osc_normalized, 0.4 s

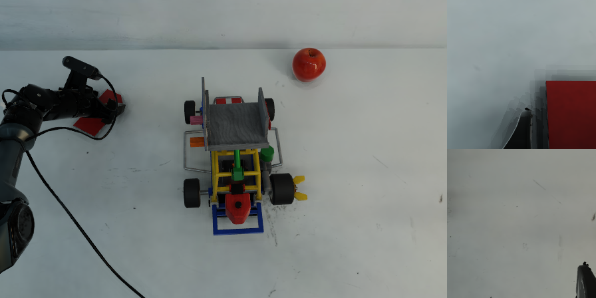R 231 -323 213, 75 -1 -66, -1 -100 0, 14. L 650 292 14, 62 -34 -71, -48 -88 0, 74. Camera 97 23 684, 53 0 -85, -1 -100 0

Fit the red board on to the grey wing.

[0.000, 0.000, 0.000, 0.000, 0.000, 0.000, 0.75, -0.002, -0.001, -0.005, 0.000, 0.000, 0.000, -0.50]
